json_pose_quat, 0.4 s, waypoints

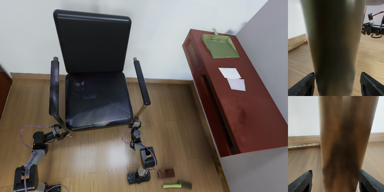R 470 -330 197, 99 -11 0, -11 -99 -1, 55. L 395 205 241, 43 -90 -1, -90 -43 3, 55. Camera 6 -2 1460, 46 -30 -84, -15 -95 26
{"right": {"position": [0.470, -0.330, 0.197], "rotation": [0.037, 0.704, -0.041, 0.708], "gripper": 0.055}, "left": {"position": [0.395, 0.205, 0.241], "rotation": [0.383, 0.607, -0.371, 0.588], "gripper": 0.055}}

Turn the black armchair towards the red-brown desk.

{"right": {"position": [0.472, -0.331, 0.185], "rotation": [0.034, 0.714, -0.037, 0.698], "gripper": 0.054}, "left": {"position": [0.397, 0.204, 0.245], "rotation": [0.378, 0.603, -0.371, 0.597], "gripper": 0.054}}
